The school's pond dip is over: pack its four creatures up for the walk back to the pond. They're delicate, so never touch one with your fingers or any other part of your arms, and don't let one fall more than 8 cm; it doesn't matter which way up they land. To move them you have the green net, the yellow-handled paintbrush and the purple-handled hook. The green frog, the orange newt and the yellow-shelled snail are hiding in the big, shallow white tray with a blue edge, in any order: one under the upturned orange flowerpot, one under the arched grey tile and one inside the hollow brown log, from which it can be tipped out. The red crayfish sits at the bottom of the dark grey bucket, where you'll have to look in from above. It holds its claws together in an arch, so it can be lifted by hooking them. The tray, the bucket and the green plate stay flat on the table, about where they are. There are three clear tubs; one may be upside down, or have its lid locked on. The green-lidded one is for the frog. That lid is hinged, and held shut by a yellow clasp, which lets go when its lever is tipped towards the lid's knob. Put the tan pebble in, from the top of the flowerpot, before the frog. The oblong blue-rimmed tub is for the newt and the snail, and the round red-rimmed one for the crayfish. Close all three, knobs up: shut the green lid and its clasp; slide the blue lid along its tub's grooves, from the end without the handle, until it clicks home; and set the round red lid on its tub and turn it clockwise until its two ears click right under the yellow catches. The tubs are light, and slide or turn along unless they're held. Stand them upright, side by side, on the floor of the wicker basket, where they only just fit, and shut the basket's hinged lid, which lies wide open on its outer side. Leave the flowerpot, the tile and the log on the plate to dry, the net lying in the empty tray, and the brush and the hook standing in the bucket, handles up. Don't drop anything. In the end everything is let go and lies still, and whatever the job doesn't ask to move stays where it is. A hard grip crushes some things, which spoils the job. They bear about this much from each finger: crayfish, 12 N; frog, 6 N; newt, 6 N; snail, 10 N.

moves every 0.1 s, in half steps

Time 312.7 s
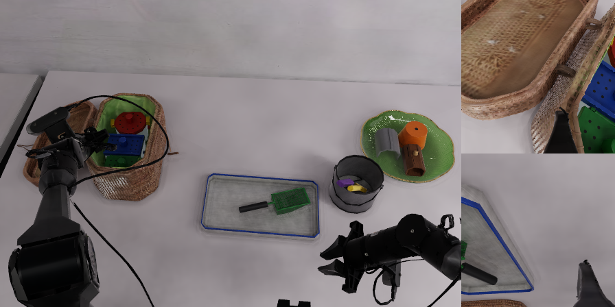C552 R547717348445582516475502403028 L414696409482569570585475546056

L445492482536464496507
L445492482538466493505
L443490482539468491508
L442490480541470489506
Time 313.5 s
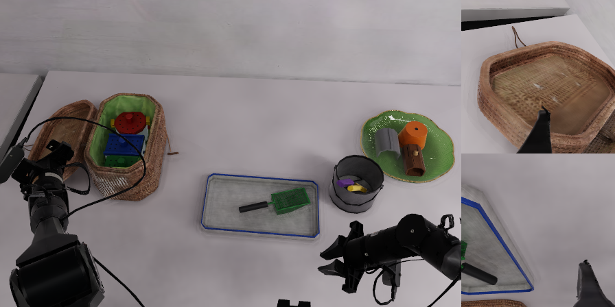C552 R547717348445582516475502403028 L395696401462543582558442557076

L461518493534492466506
L468520494531498462500
L470526494529498462507
L470530494527498460505
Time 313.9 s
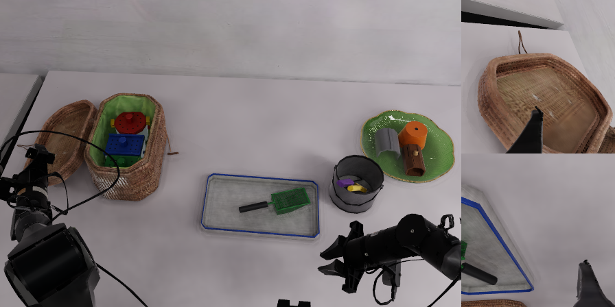C552 R547717348445582516475502403028 L388699399465535587541423548084

L470540496525498460508
L472544498525498456506
L476554504523500456509
L478562508521502454506
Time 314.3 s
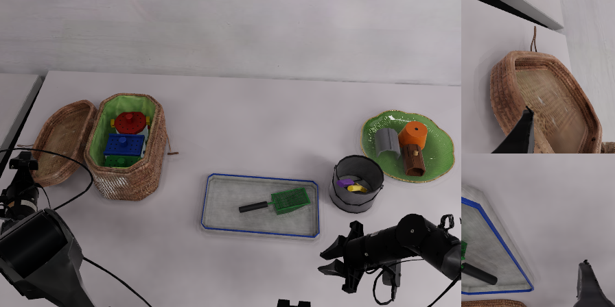C552 R547717348445582516475502403028 L382706398470532590519410539094

L483566511515504457505
L485560513513504461500
L489548515512504469500
L495528512509504479500
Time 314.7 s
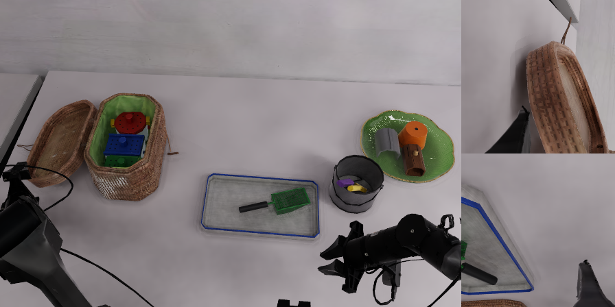C552 R547717348445582516475502403028 L379717399476533591499406533097

L497522510507504483500
L497520508507504485500
L495522508507504487500
L497520508507504487500
